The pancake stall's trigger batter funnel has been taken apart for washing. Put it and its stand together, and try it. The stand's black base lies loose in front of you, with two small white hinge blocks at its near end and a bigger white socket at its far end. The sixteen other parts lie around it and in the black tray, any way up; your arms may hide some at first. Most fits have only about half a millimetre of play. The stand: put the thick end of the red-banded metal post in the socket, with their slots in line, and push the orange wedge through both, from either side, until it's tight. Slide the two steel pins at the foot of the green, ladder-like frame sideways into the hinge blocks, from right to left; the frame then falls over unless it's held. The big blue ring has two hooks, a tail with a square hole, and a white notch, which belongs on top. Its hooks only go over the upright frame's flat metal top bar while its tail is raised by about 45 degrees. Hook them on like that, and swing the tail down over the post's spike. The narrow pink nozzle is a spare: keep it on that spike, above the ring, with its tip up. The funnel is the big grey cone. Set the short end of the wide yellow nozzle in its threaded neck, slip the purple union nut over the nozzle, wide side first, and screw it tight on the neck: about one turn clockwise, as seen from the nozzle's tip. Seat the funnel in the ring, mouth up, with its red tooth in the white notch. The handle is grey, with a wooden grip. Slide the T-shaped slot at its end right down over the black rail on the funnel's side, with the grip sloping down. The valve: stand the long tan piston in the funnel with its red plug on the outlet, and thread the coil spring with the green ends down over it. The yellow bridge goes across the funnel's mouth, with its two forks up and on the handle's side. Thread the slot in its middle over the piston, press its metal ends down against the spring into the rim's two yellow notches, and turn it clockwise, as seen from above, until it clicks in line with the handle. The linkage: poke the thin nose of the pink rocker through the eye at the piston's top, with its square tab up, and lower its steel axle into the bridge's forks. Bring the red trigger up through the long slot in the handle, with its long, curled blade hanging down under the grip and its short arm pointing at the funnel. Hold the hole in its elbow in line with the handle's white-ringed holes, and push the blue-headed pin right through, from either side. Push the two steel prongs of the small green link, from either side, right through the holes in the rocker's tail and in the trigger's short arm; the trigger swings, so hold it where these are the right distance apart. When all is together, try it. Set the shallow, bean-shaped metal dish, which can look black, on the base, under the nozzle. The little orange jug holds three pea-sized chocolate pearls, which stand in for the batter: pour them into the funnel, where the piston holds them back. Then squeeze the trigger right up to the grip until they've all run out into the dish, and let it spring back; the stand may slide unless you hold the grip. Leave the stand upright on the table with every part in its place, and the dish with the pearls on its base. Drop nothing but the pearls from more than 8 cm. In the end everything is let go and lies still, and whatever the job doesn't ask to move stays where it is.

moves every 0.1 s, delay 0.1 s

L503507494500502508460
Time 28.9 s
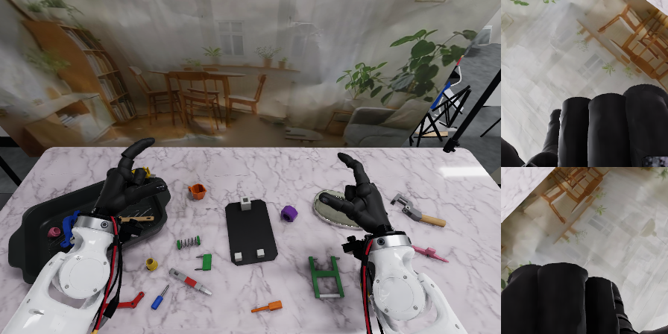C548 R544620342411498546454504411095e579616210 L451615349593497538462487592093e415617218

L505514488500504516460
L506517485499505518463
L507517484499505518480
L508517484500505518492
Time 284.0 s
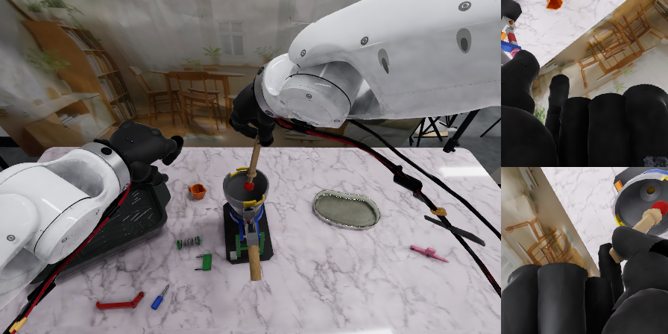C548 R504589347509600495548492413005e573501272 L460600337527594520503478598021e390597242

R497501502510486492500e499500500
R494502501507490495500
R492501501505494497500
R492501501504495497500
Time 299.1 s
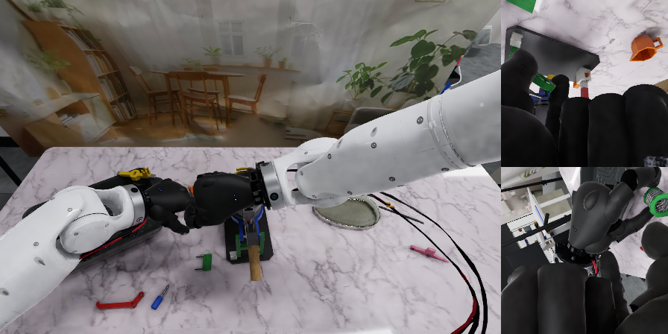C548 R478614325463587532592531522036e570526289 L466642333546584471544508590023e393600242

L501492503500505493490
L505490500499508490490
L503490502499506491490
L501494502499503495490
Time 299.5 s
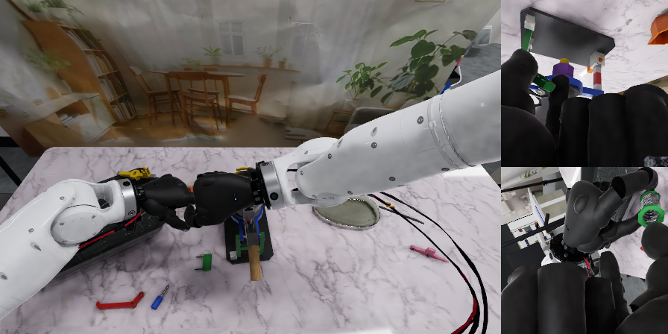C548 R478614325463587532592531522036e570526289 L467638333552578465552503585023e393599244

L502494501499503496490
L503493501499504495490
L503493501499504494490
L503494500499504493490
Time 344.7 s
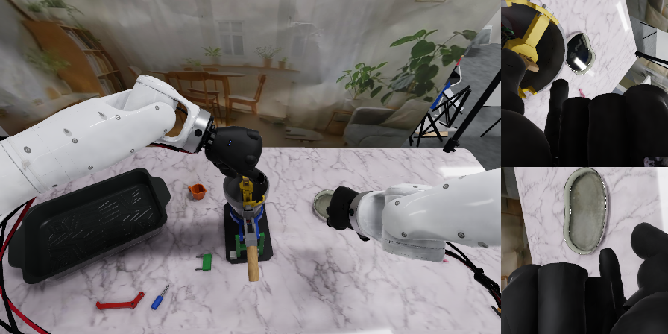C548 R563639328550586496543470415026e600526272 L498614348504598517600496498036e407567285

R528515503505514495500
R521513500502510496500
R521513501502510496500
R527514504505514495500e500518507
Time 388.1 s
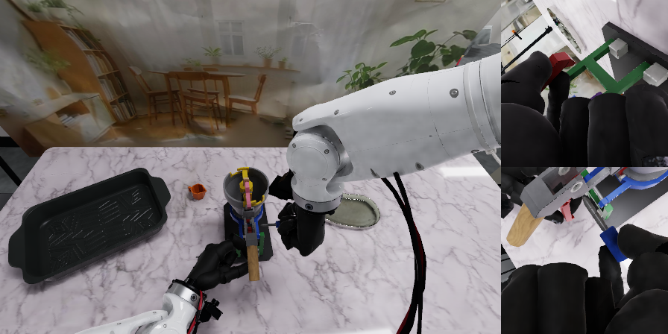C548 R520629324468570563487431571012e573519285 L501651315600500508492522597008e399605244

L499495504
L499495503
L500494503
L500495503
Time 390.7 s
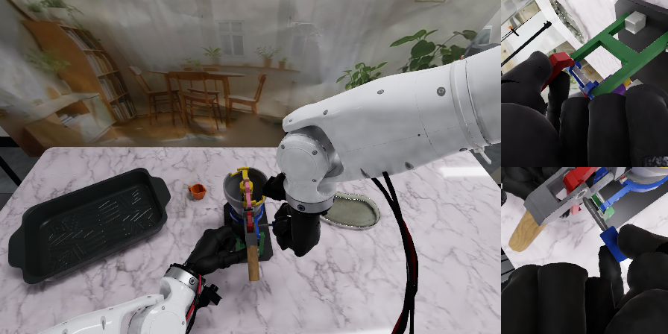C548 R518629324470571564485430570011e570519285 L501643320600502510490523597007e397602245

R497501500
R494501500
R493500500
R493500500
R493500500
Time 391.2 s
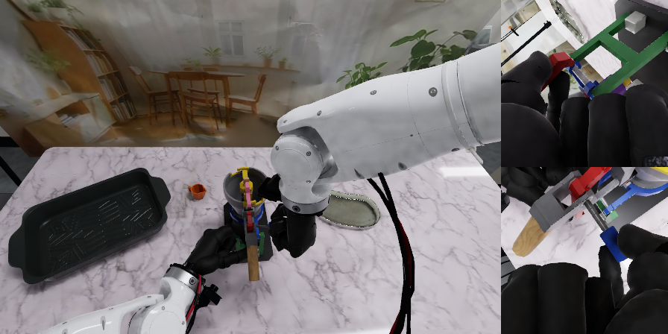C548 R516630324470571564485430570011e569519286 L501643320600502510490523597007e397602245

R493500500
R493500500
R493500499
R493500499
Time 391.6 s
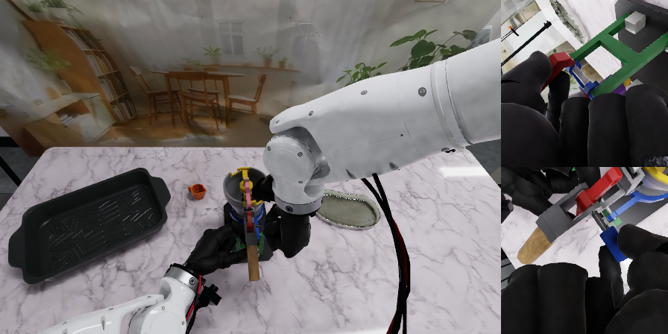C548 R513630324470571564485430570011e567519287 L501643320600502510490523597007e397602245

R493500499
R493500499
R493500499
R493500499
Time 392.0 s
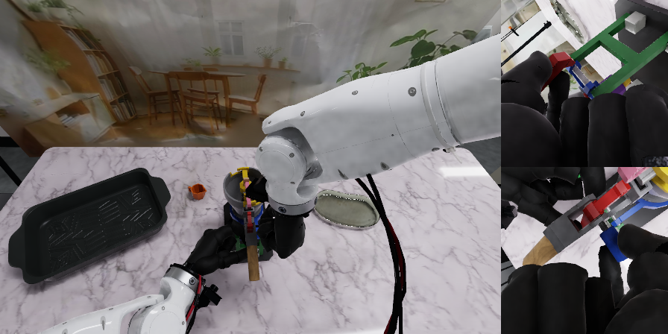C548 R510630323470571564485430570011e565519287 L501643320600502510490523597007e397602245

R493500500
R496500500
R498500500
hold
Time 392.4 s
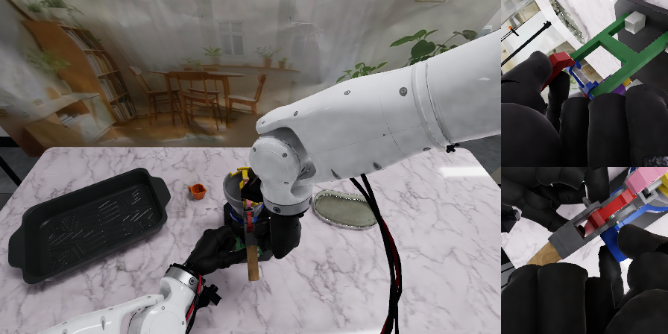C548 R509630323471571564485430570011e564520288 L501643320599502510490523597007e397602245

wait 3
R499499500500500500514 L500500500500500500514
R499499500500500500510 L500500500500500500510
R499500500500500500505 L500500500500500500506
hold
hold
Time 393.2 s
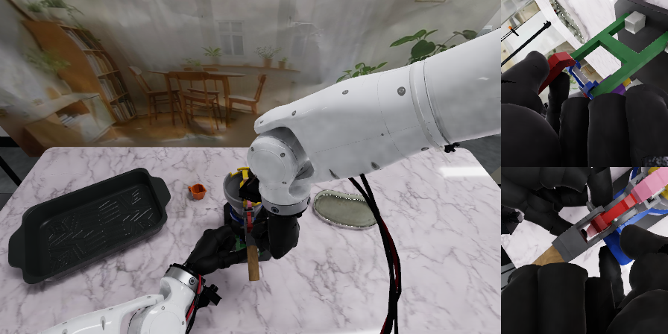C548 R508629323470571564485431570014e564520288 L501643320599502510490523597010e397602245

hold
R501499500500500500512 L500501500500500500512
R500499499500500500512 L499502500500500500512
R498498498500500500506 L498504499500500500506
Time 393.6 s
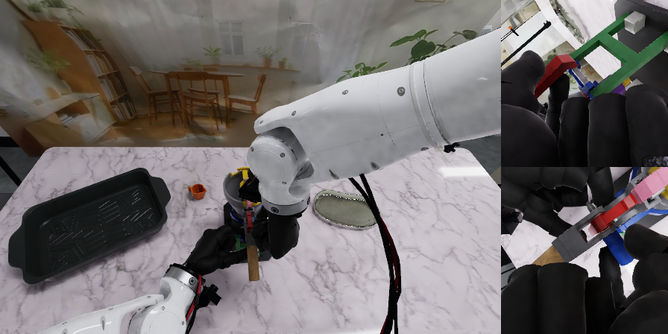C548 R508629323470571564485431570023e564519287 L501643320599502510490523597020e396602245

R497497497 L498505498
R504492492 L489501498
R510488489 L482497498
R512487489 L481495499
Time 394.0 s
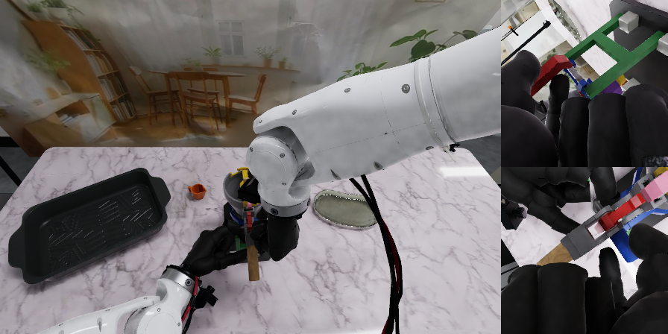C548 R508627321470571564485430570024e565518286 L496644319599502510490523597020e395601244

R508493494 L491496499
R507494495 L493497499
R508494494 L492497499
R508494494 L490497500
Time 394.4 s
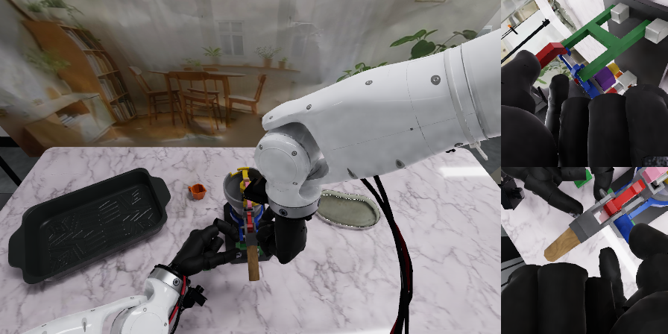C548 R511624318470571564485430570024e568515284 L492642319599502510490523597020e391598243

R507495495 L492497499
R507495496 L493497499
R507495496 L494498499
R507495495 L494498499
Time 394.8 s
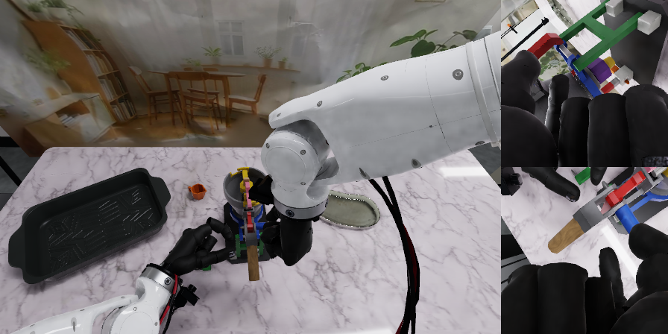C548 R513622317470571564485430570024e570513282 L489641319599502510490523597020e389596242

R506497496 L495498499
R504499498 L498499499
R503500499
R502500500
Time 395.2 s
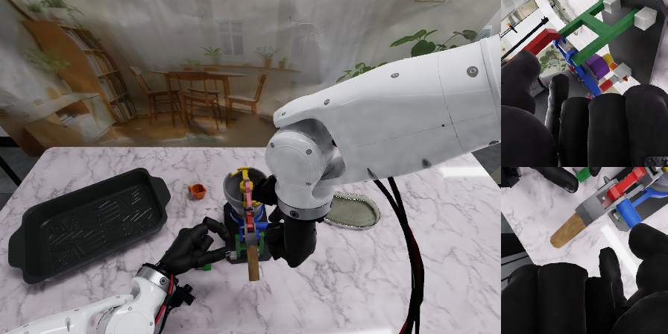C548 R514621316470571564485430570024e571512281 L488641319599502510490523597020e388595242

R502500500
R502500500
R502500500
R502500500
R502500500
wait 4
L495505502501501507533
L490510503502502515533
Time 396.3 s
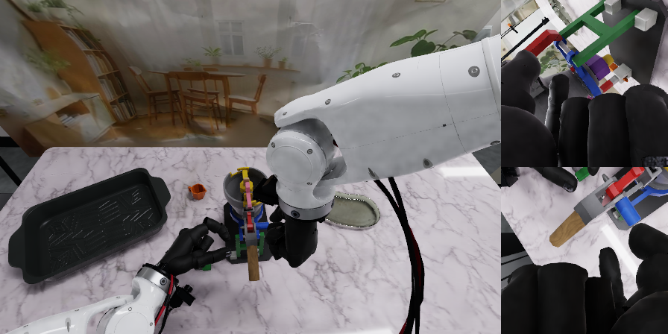C548 R514621316470571564485430570024e571512281 L488642319599505509490523597037e388594242

L487511504503502518515
L488511502502503518500
L489511502502503518500
L489510503502503517500
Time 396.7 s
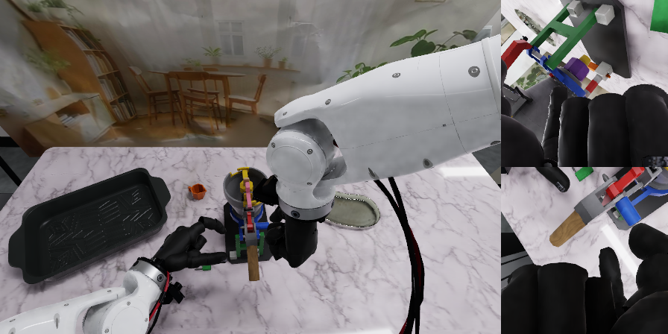C548 R514621316470571564485430570024e571512281 L482647320595531506488517598053e385590243

L489511503502503517500
L488511504502503518500
L488511503502503518500
L488511503502503518500
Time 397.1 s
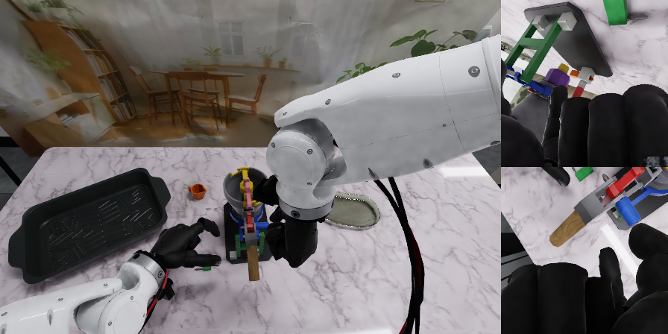C548 R514621316470571564485430570024e571512281 L478652321584554503489511599053e384587245

L488512503502502518500
L488511504502502518500
L489511503502503517500
L490510503502503517500
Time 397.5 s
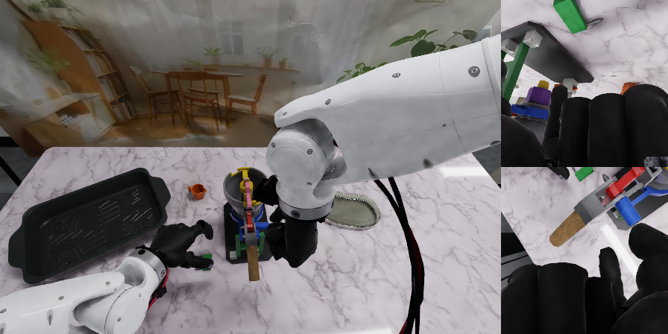C548 R514621316470571564485430570024e571512281 L472657322567574502490506599053e384585248

L495506501501502510500
L496505502501502509500e502502502
L493508502501502511500e503502503
L493507502501501510500
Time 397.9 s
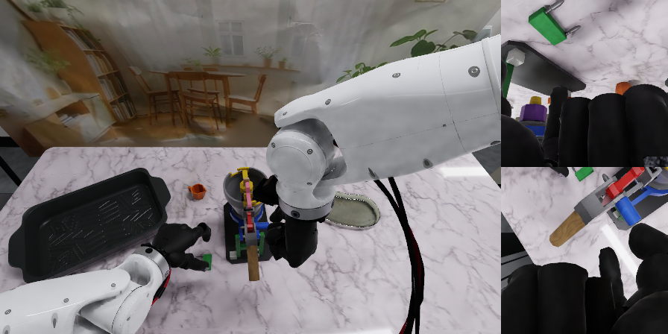C548 R514621316470571564485430570024e571512281 L470660323554584501492503600053e385585250

L496504502501501506500
L497504502501501505500
L495505502501501507500
L494505502501501508500
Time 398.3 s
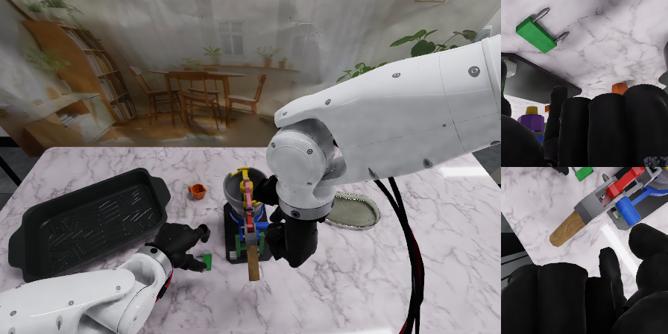C548 R514621316470571564485430570024e571512281 L468662323546589501494502600053e386585252

L494505502501501508500
L495505502501501507500
L497503502501500504500
L499501501
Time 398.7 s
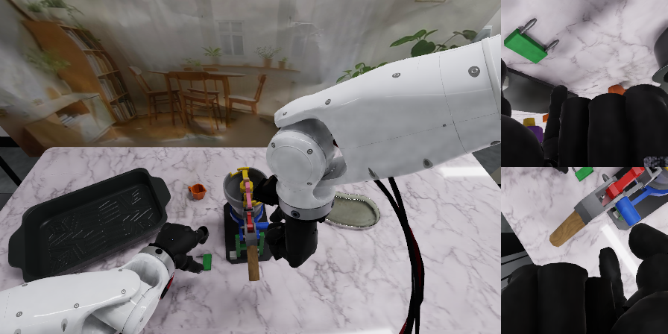C548 R514621316470571564485430570024e571512281 L467664323538593502495500600053e386585254

hold
hold
hold
L501510501501500497500
L503518502501500494500
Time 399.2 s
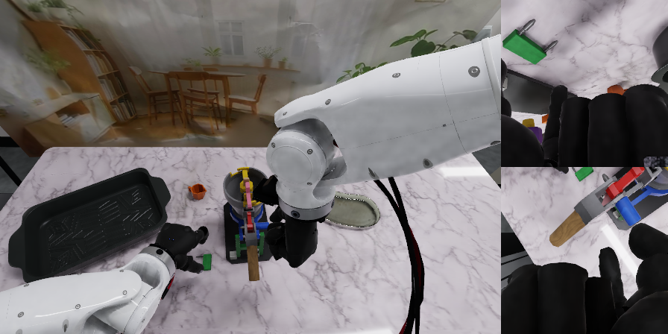C548 R514621316470571564485430570024e571512281 L467664324539592503495499600053e387586254

L501517500500500496500
L500513501501500496500
L502511502501500495500
L501513500500499497500
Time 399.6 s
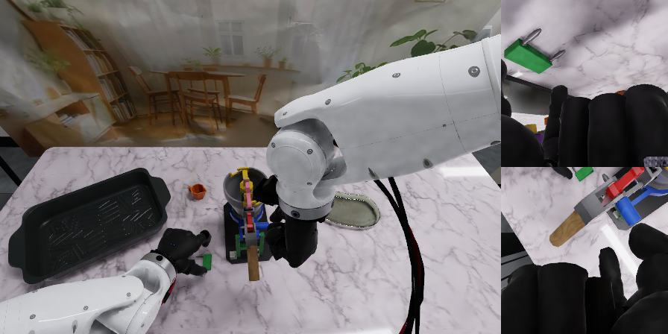C548 R514621316470571564485430570024e571512281 L468671324546589503495499600053e388589253

L501510501501499497500
L501508501
L499508501
L500507501
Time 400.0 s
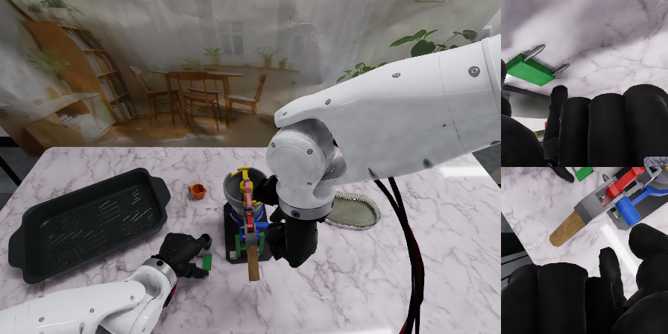C548 R514621316470571564485430570024e571512281 L469674324548588504495498600053e390592252

L500505501
L501504501500500499495
L502503501500500499495
L501502500
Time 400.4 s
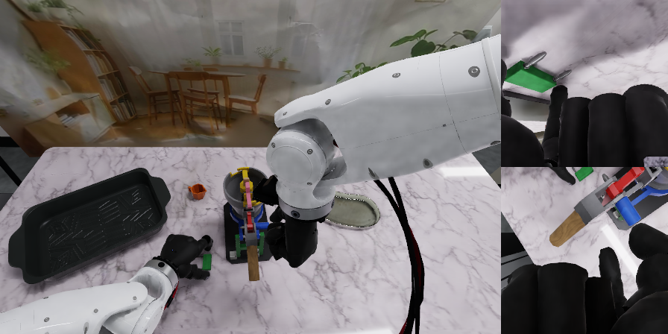C548 R514621316470571564485430570024e571512281 L469676324548587504495498600052e391593252

hold
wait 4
L501501500499500500493
L502501500499500500493
L501502500500499501481
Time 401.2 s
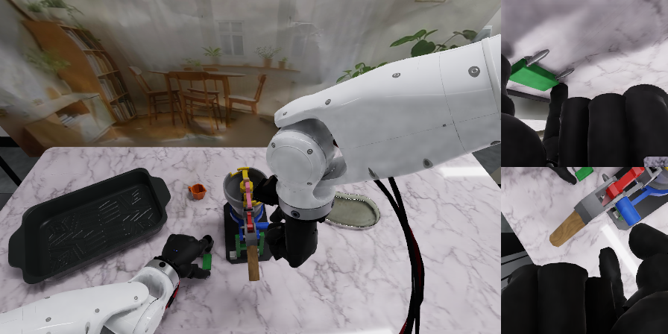C548 R514621316470571564485430570024e571512281 L470675324549587504495498600045e391593252

L500502500500499501484
L500500500500500500500
L500500500500500500500
L495502501
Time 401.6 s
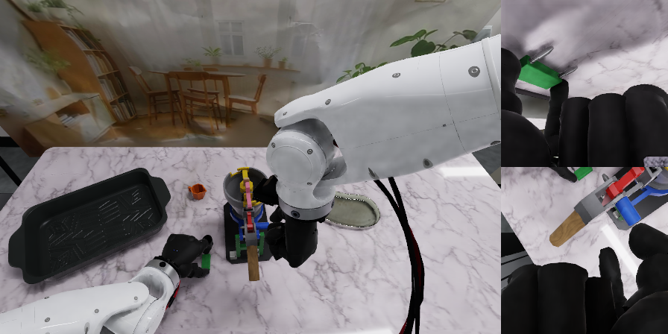C548 R514621316470571564485430570024e571512281 L470675324549587505495498600039e391593252

L495500501500500500514
L496500501
L498500500500500500491
L499499500500500500488
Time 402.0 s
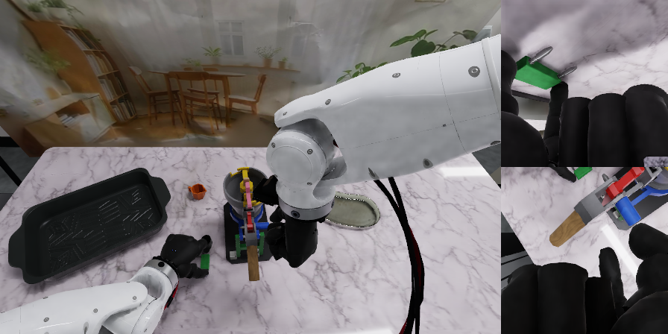C548 R514621316470571564485430570024e571512281 L469675324549587504495498600042e391592252

hold
L498500501
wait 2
L497492500500500500493
L496484500500500500493
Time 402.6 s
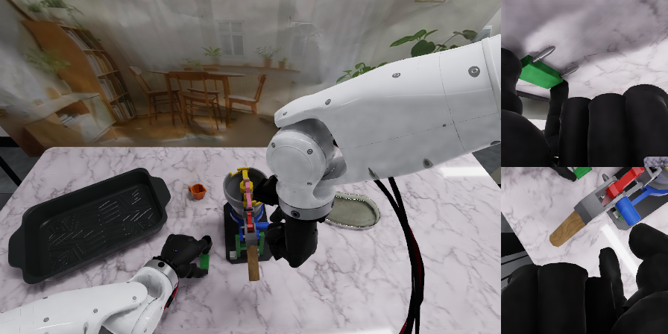C548 R514621316470571564485430570024e571512281 L469675324549587504495499600039e389591252

L495474499501500500493
L494469498
L496479499
L500490501
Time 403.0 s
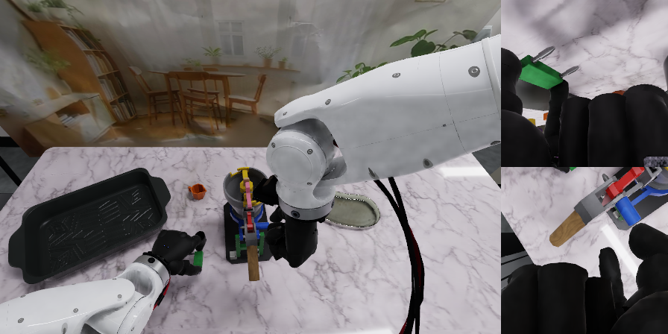C548 R514621316470571564485430570024e571512281 L466666323549587504494498600039e386587250

L501497501
L500498501
L500498501
L500498502
L500498502
L500498501
L500498501
L500498501
L500498501
L500498501
L500498501
hold
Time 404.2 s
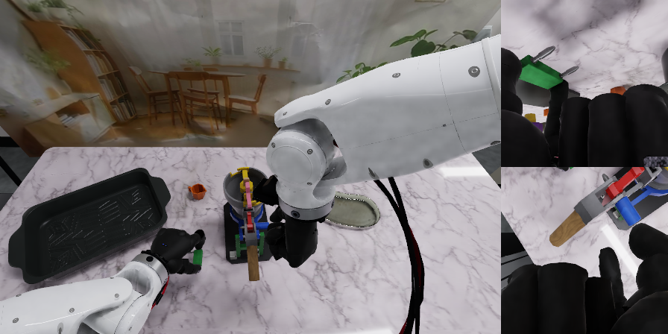C548 R514621316470571564485430570024e572512281 L466665323549587504495498600039e385586250

hold
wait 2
R513493500500501501500
R527486499
R520490500
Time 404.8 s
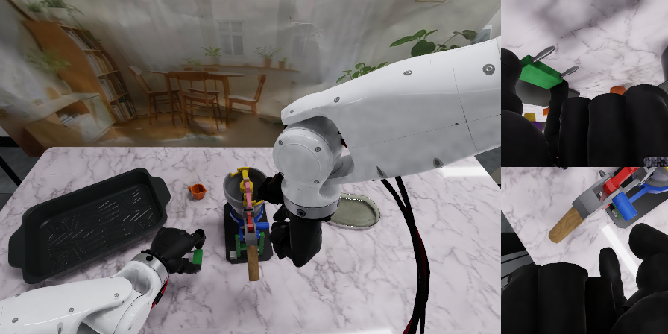C548 R519618316470571564486430570024e575511279 L466665323549587505495498600039e385586250

R511492499496506504500
R511490499493510508500
R514488503493514509500
R512488503493515510500
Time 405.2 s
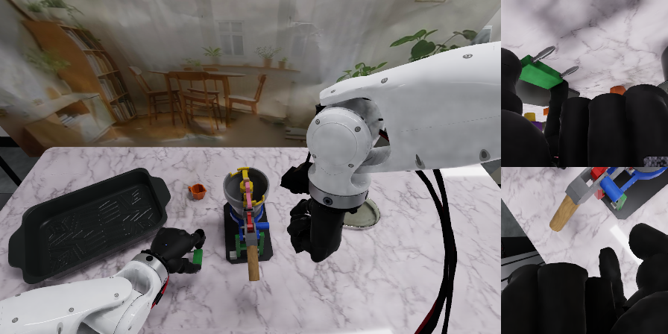C548 R524614315472573562502436577024e584511274 L466665323549587505495498600039e385586250

R511488502492514510500
R511488503492514510500
R511488503493515510500
R512488503492515511500
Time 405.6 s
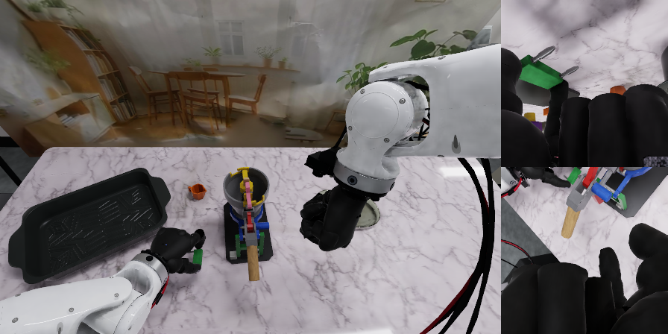C548 R528609315474576559527447581024e594514270 L466665323549587505495498600039e385586250

R512489502492515511500
R512489503492515510500
R512489502492514510500
R512489503493515510500
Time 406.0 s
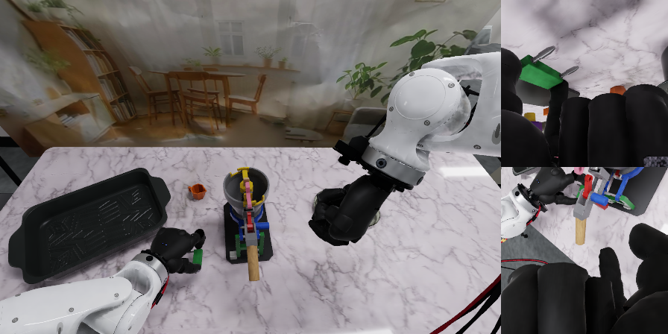C548 R532605315473580554551464578024e602518264 L466665323549587505495498600039e385586250

R512489503492515510500e514505485
R511488502492514510500e513505485
R513489503493515510500
R512489502492515510500
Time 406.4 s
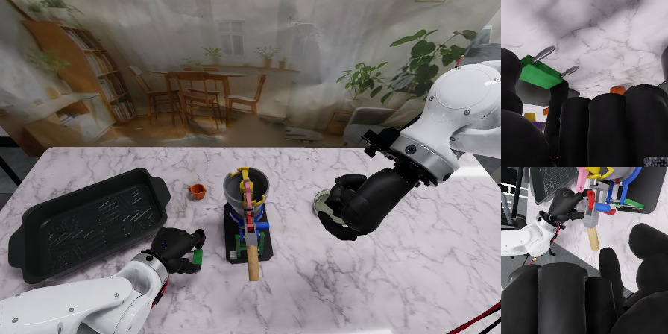C548 R537600316472582551571481568024e609522258 L466665323549587505495498600039e385586250

R512489501492515510500
R512489502492515510500
R512489501492515511500
R511489501492514510500
